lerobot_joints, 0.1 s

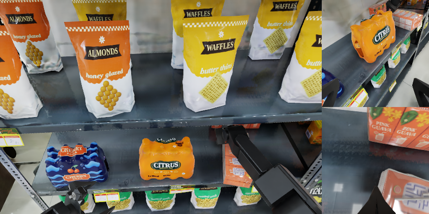R joints -45 23 41 -61 -38 -15 53, 642 -254 75, 62 -1 -79, 7 -99 7, 0. L joints -14 -48 0 122 40 -26 -25, 327 211 191, 66 -66 -35, -74 -65 -16, 99. Camera -14 29 869, 73 -1 -68, -4 -100 -2
{"right_j1.pos": -45.2, "right_j2.pos": 23.2, "right_j3.pos": 41.2, "right_j4.pos": -61.1, "right_j5.pos": -38.1, "right_j6.pos": -15.4, "right_j7.pos": 53.2, "right_grip.pos": 0, "left_j1.pos": -14.3, "left_j2.pos": -48.1, "left_j3.pos": 0.2, "left_j4.pos": 122.0, "left_j5.pos": 40.2, "left_j6.pos": -26.0, "left_j7.pos": -24.8, "left_grip.pos": 99}

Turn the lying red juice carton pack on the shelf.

{"right_j1.pos": -43.7, "right_j2.pos": 21.4, "right_j3.pos": 40.0, "right_j4.pos": -59.9, "right_j5.pos": -36.4, "right_j6.pos": -24.6, "right_j7.pos": 54.6, "right_grip.pos": 0, "left_j1.pos": -14.3, "left_j2.pos": -48.1, "left_j3.pos": 0.2, "left_j4.pos": 122.0, "left_j5.pos": 40.2, "left_j6.pos": -26.0, "left_j7.pos": -24.8, "left_grip.pos": 100}
